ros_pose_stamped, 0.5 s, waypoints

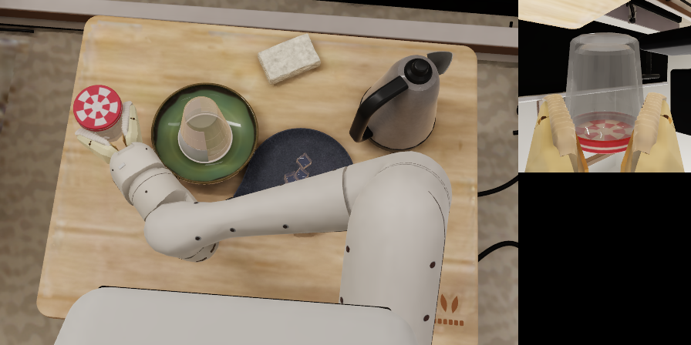R 576 270 156, 76 56 -31, -59 81 1, 78. Camera 147 -27 1333, 29 2 -96, 7 -100 0
pose: {position: {x: 0.5765, y: 0.2695, z: 0.1561}, orientation: {x: -0.250, y: 0.771, z: 0.185, w: 0.555}}
gripper: {position: 0.0784}

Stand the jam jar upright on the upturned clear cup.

pose: {position: {x: 0.5913, y: 0.1268, z: 0.2582}, orientation: {x: -0.374, y: 0.717, z: 0.275, w: 0.520}}
gripper: {position: 0.0377}
